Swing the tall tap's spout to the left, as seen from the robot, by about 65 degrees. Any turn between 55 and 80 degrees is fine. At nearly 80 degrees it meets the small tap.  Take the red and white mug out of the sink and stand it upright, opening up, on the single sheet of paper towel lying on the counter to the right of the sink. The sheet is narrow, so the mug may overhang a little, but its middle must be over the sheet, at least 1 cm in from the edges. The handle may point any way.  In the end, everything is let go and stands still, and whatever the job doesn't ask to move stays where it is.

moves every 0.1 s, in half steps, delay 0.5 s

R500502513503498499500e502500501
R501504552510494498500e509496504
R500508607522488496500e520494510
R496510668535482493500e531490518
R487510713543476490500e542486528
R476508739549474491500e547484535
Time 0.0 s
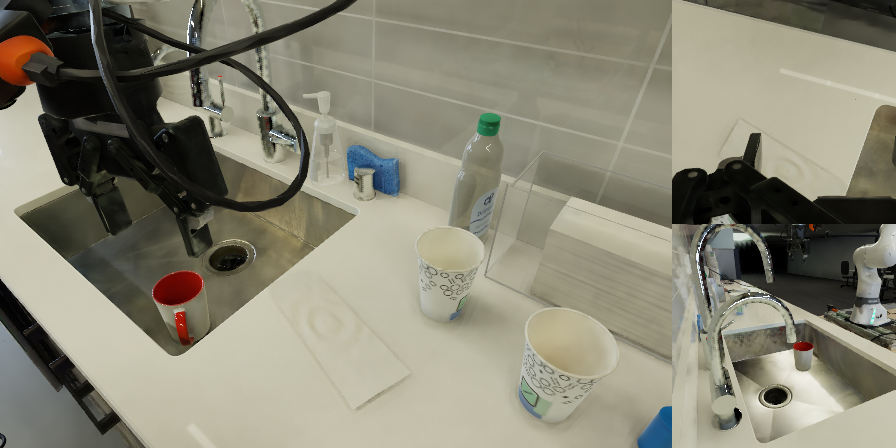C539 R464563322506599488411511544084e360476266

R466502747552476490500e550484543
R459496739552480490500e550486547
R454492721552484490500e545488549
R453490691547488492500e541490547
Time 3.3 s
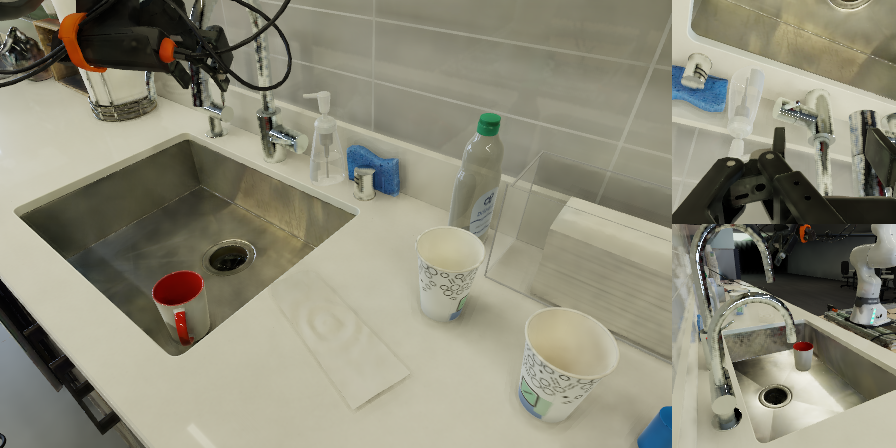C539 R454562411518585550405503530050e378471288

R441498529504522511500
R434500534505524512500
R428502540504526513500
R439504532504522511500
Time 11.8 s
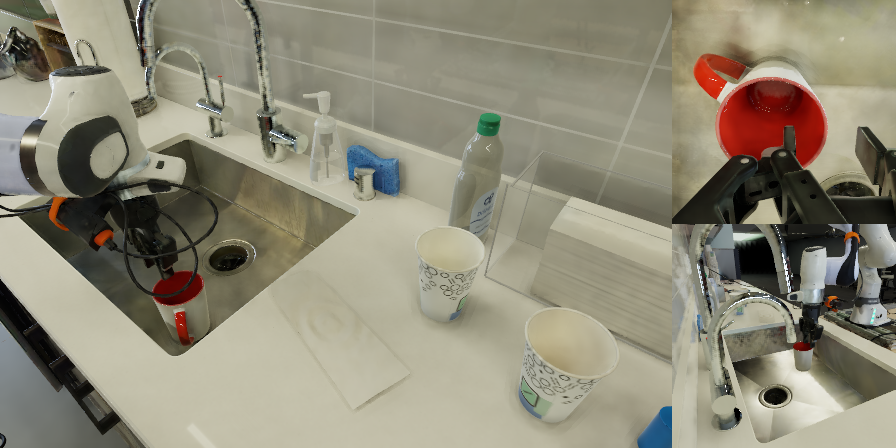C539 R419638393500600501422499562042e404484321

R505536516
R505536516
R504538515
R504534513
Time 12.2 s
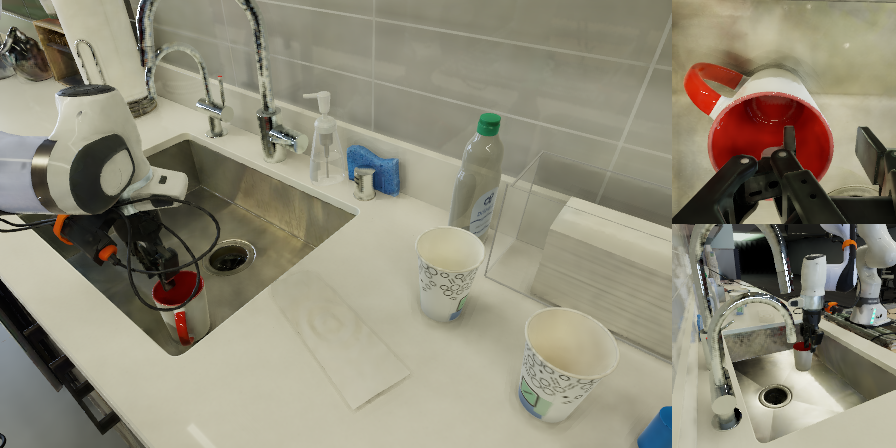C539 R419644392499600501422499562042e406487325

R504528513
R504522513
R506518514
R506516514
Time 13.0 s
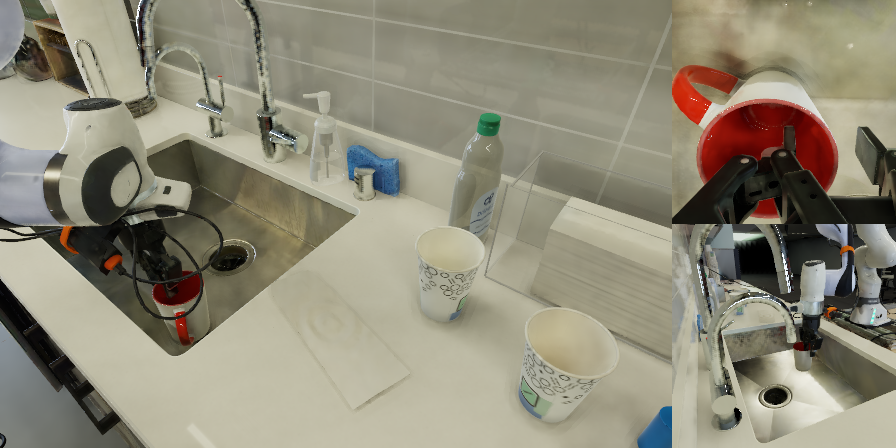C539 R419648393499600501422499562042e408490328

hold
R501496498
R499496497
R499496497
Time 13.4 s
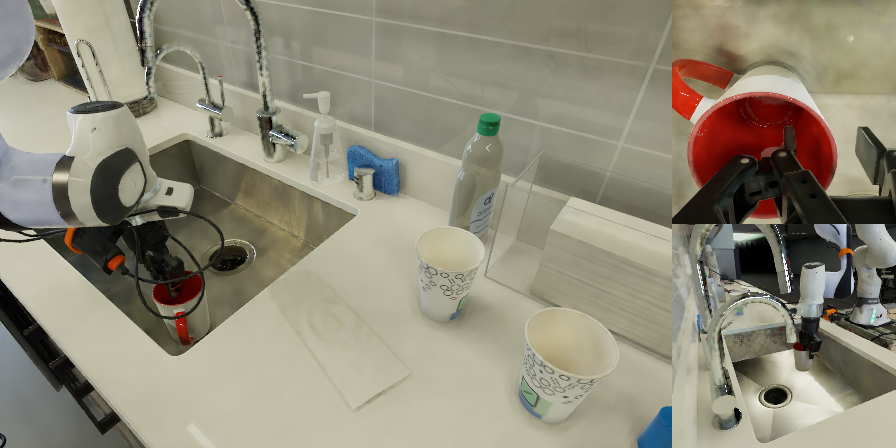C539 R419650394500600500423500563042e409491330

R499496497
R499496497
R499496497
R499496497
R500496496
R500496496500500500460
R500496496500500500460
R500496496500500500461
R500496496500500500470
R500498496500500500479
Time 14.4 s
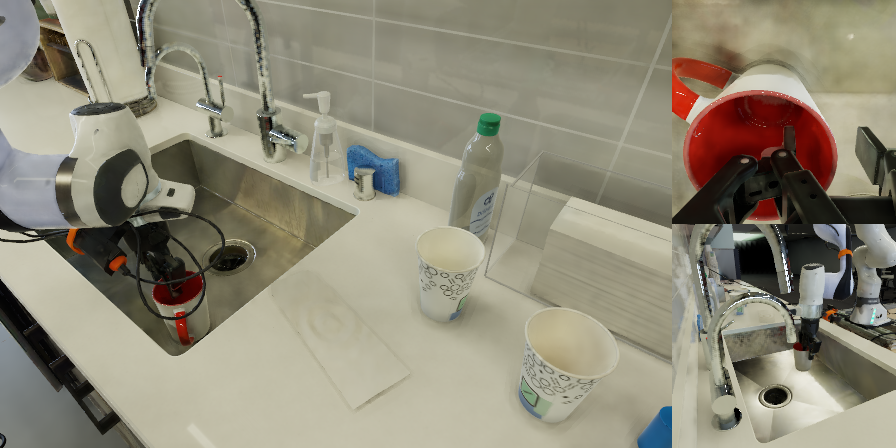C539 R419651394500600500423500563042e409492330

R498498495500500500488
R498500495500500500494
R499500497500500500494
R499500497500500500494
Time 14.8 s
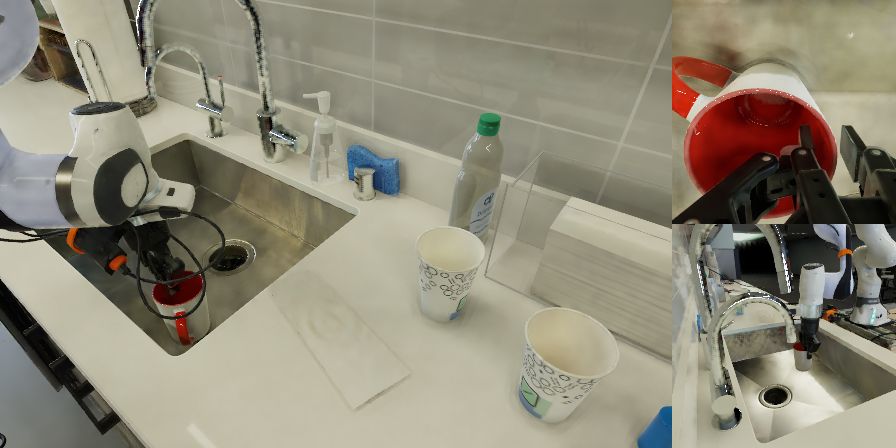C539 R420650395500600500423500563012e409492330

hold
hold
hold
hold
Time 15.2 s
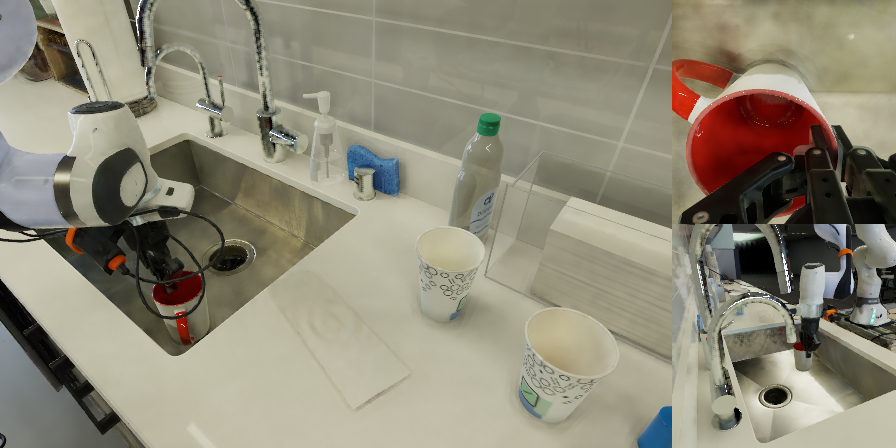C539 R419650394500600500423500563006e409491329

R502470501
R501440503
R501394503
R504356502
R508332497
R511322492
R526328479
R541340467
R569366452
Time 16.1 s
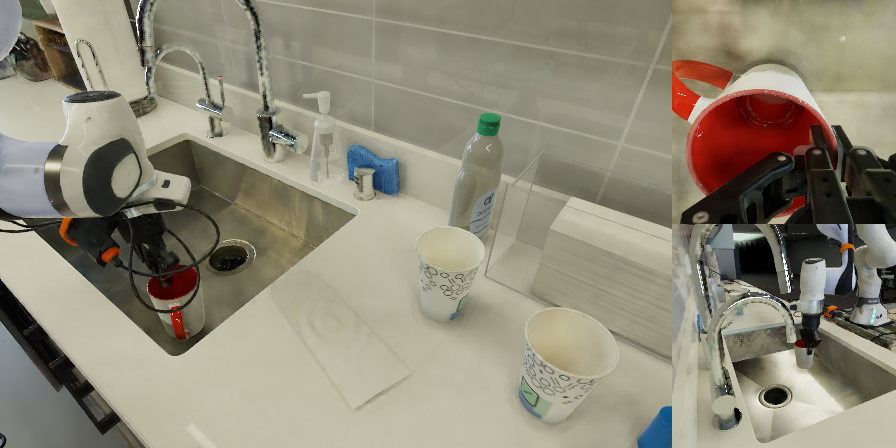C539 R418642395499600500424499565006e405486324

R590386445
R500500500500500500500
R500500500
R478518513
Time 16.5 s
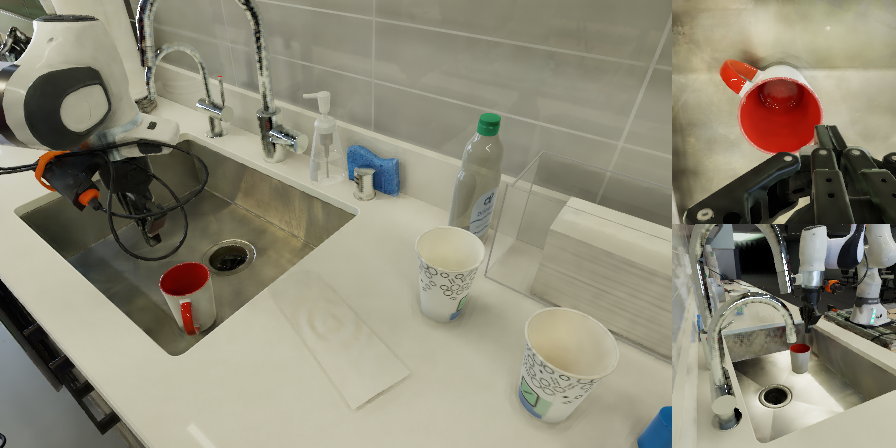C539 R422617394501600500424500565000e392477311

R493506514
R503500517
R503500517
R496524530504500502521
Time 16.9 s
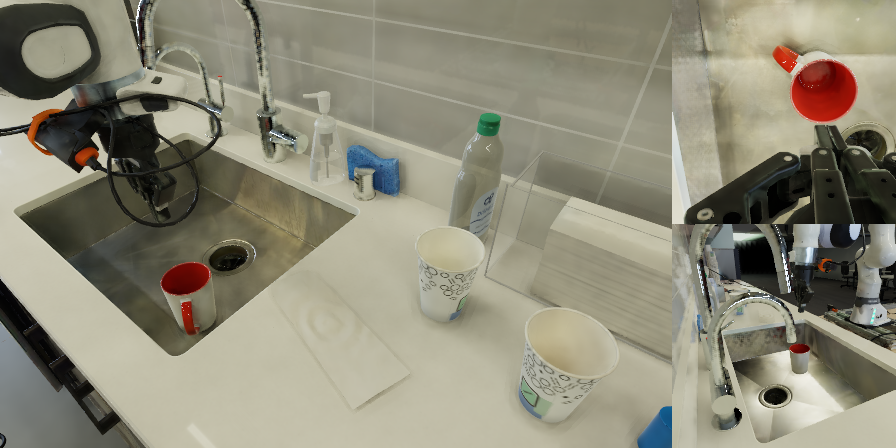C539 R429607388503600499424503565000e382473303

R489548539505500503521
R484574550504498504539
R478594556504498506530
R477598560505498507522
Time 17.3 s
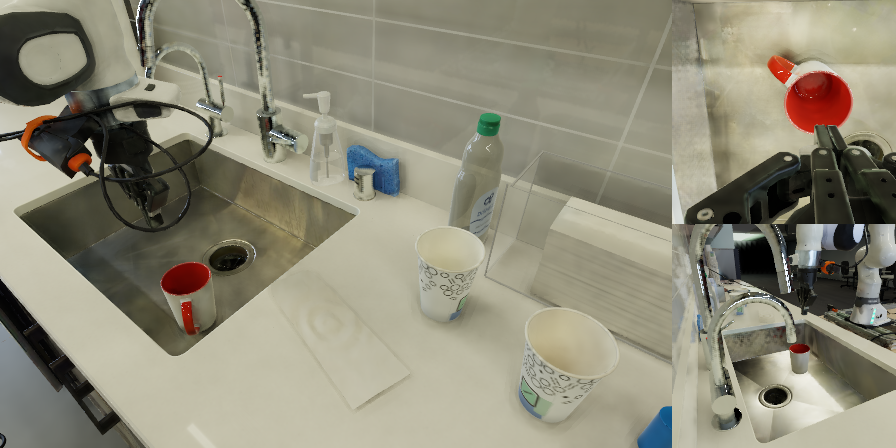C539 R428607388503600498424503565000e383473304

R474600565504500509514
R476600571504500509505
R479596568505500507500
R485600562505500507500
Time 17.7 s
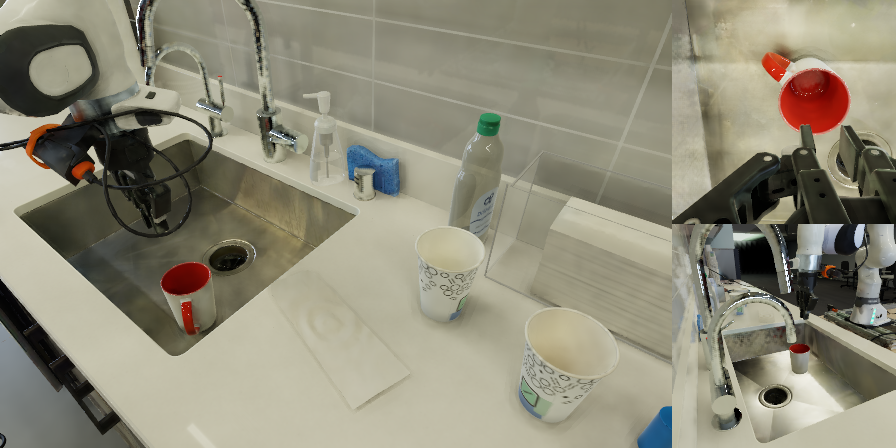C539 R427612390504600499424504565024e386474306

R490600551504500506500
R495582542
R498574535
R500564531
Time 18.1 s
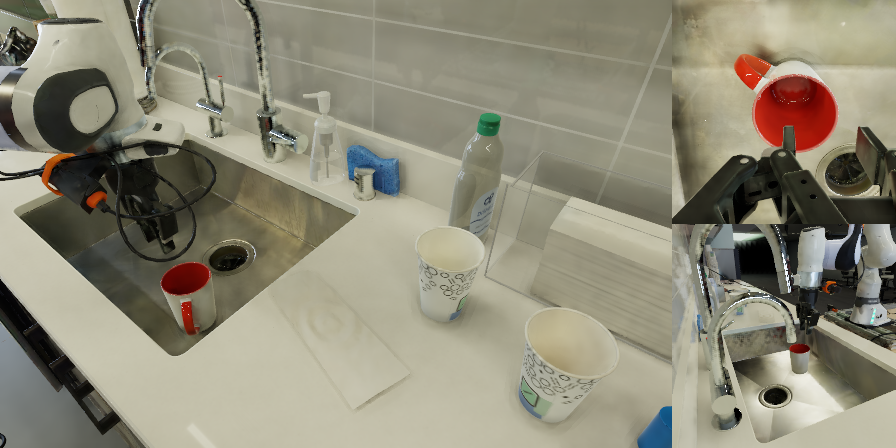C539 R423625395502600500423502564042e398479314

R501556530
R500550527
R501544525
R501540525
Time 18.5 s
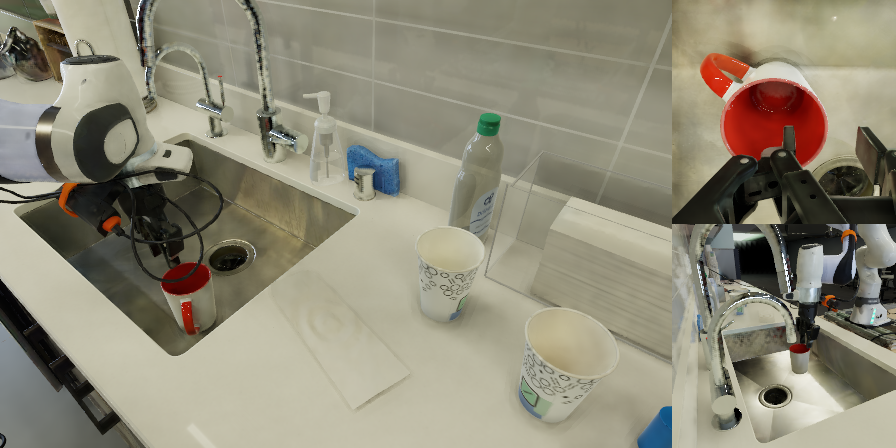C539 R421637398500600500423500564042e406485322

R502538523
R502536523
R500536522
R501534521
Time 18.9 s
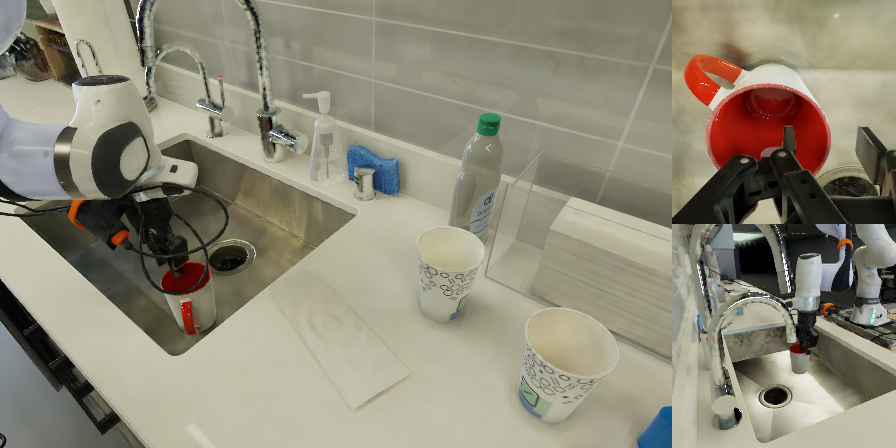C539 R421644399499600500423499564042e410490327

R501528521
R501522521
R501518521
R501514521
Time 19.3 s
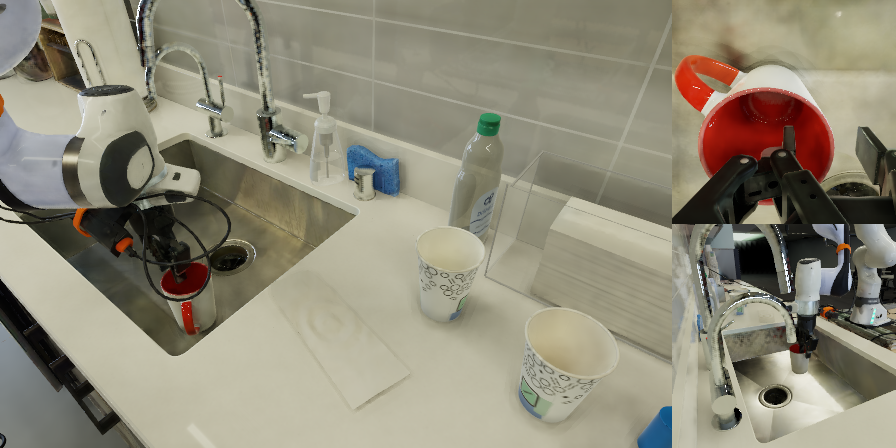C539 R421647400499600500423499564042e411492329

R500514518
R500510513
R501506507
hold
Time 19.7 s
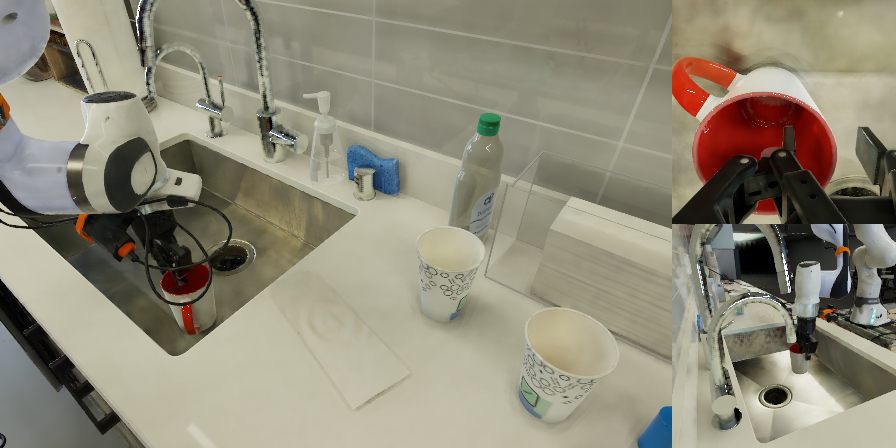C539 R421649400499600501423499564042e412493330

hold
R501496498
R499496497
R499496497
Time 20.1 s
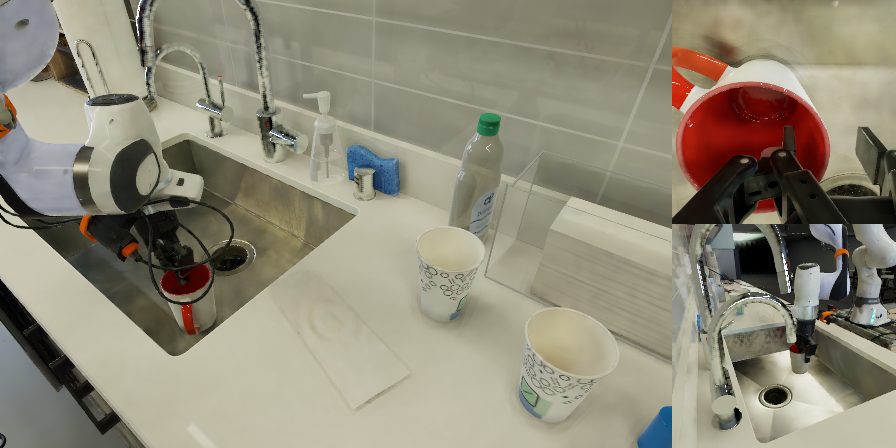C539 R421651402499600501423498564042e412495332

R499496497
R499496497
R499496497
R499496497
R499496497
R499496488498500499493
R499496479497500496493
R499496479497500496460
R499496479496500498465
R498496486498500499468
R499496488498500499477
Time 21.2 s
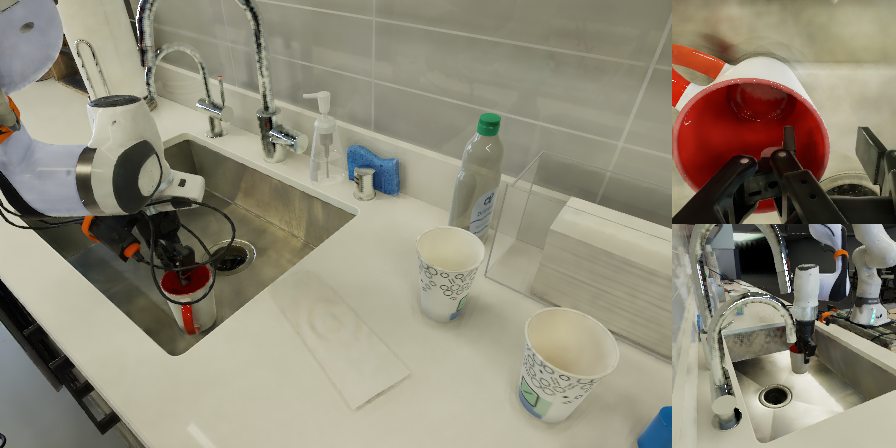C539 R421651403499600501423498564041e412495332

R499496488498500499486
R498496490498500499493
R498498490498500499494
R499498493498500499494
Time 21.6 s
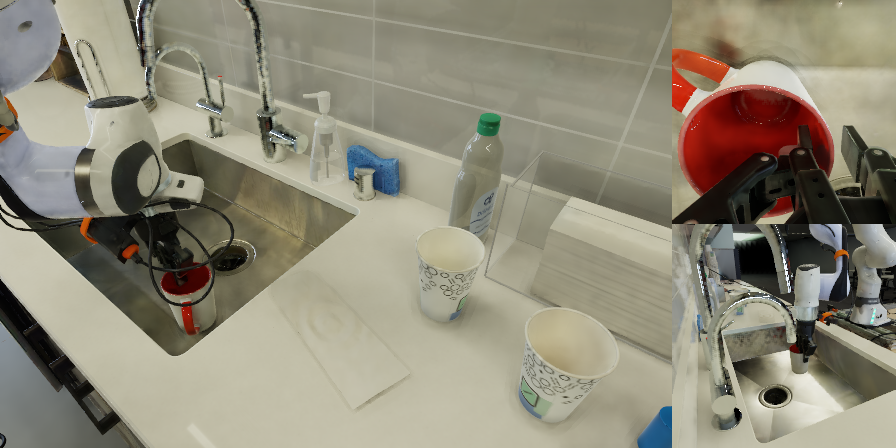C539 R421651401500600501423499564014e412495332

R501498494
R502498496
hold
hold
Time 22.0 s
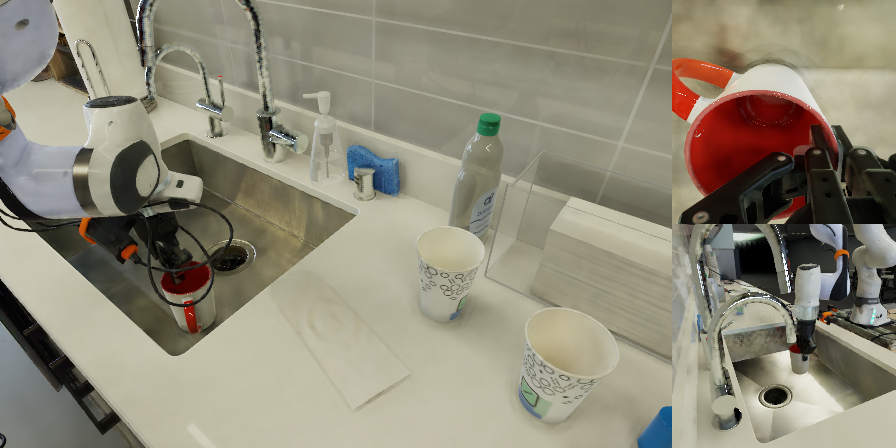C539 R421651401500600501423500564006e412494332

R502468501
R502440501
R502396501
R500360500
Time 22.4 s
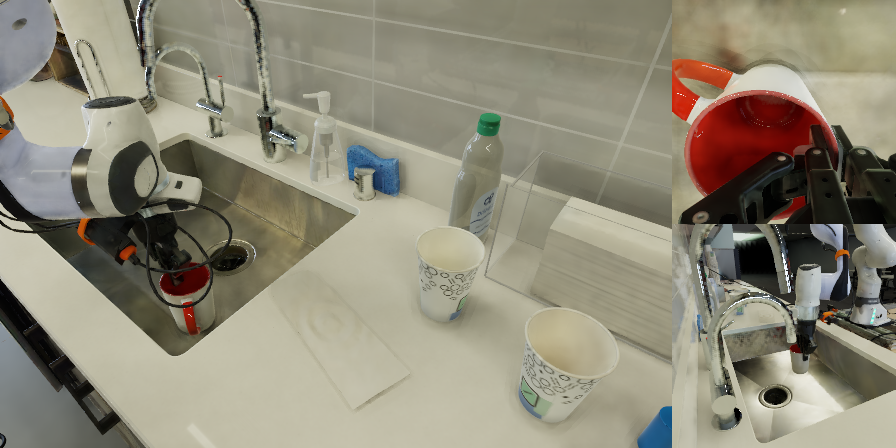C539 R421651400500600500423500564006e411494331

R505338494
R512330486
R534340468500494500494
R555352454500494500494
R581374440500494500494
R599390431500494500494
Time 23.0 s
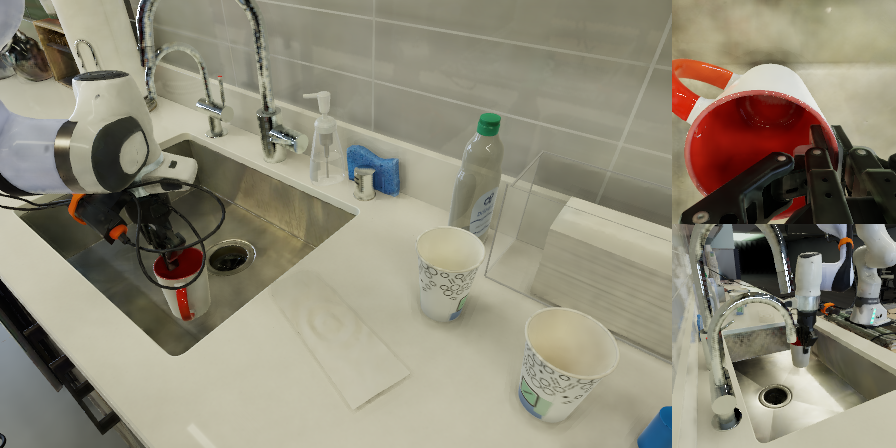C539 R421636402500600500425500566006e405486324

R605402429500492500494
R607408430502492501494
R607408435502494501494
R607408438502494501494
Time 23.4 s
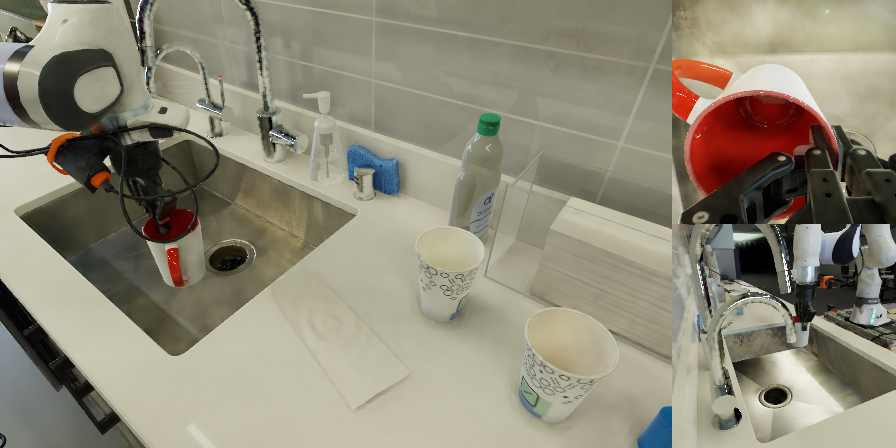C539 R425617398500600500425500566006e395478312

R601410446504494502494
R597412455503492504494
R567436478503492504494
R542458496503492504494
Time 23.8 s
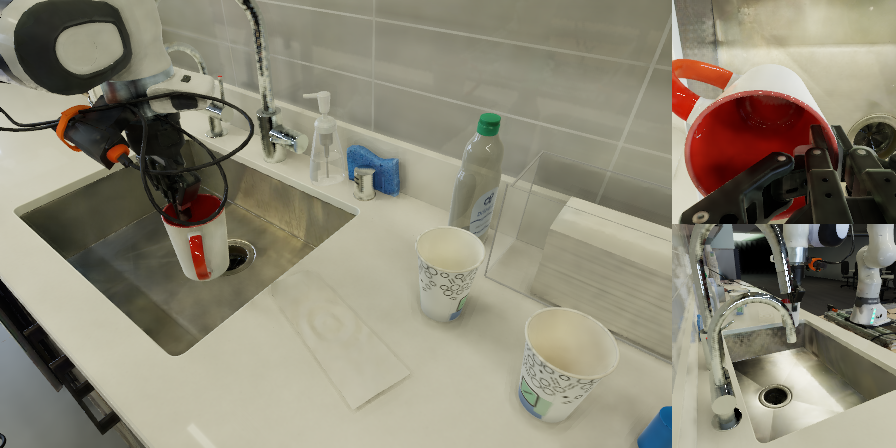C539 R441603387501600499425502566006e386474304

R519476512504492504494
R510486516504494504494
R508488515504494504494
R510488516503494504494
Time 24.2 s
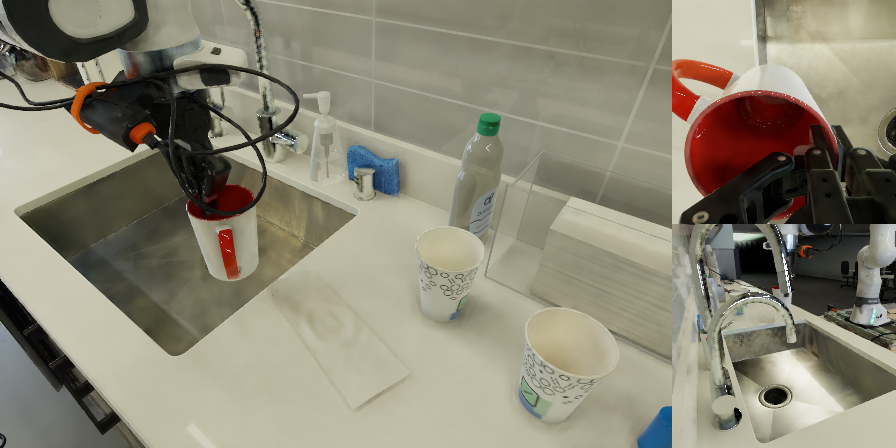C539 R456591375502600498425503566006e382472299

R512488513503494504494
R511492510
R507498508
R504504504
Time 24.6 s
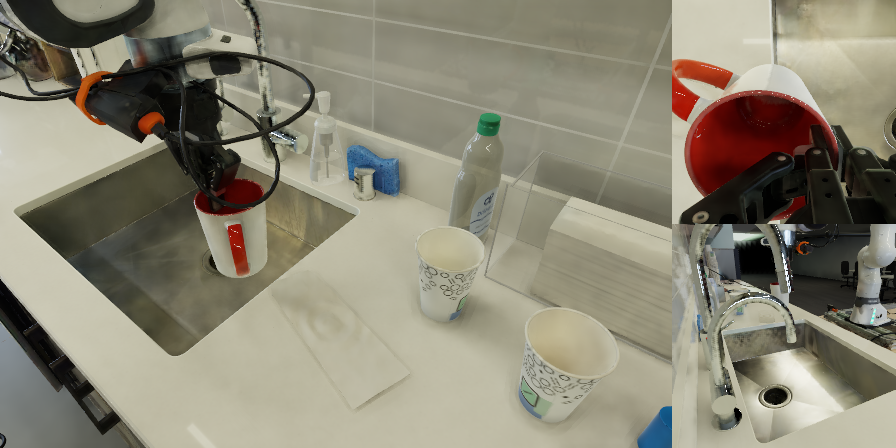C539 R457590375502600499424502565006e381472298

R500506504
R499506502
hold
hold
